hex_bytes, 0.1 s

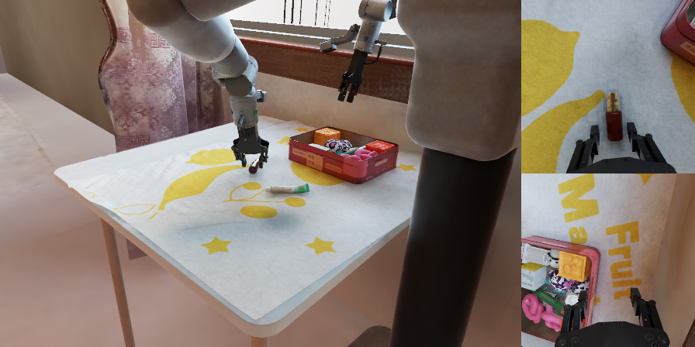R 257 241 1134, -26 96 -9, 59 23 77, 56. L -22 356 895, 8 91 40, 98 0 -19, 37. Camera 384, 0 40 92, 100 0 0

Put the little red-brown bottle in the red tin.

800800800800800800383802800821800800800803
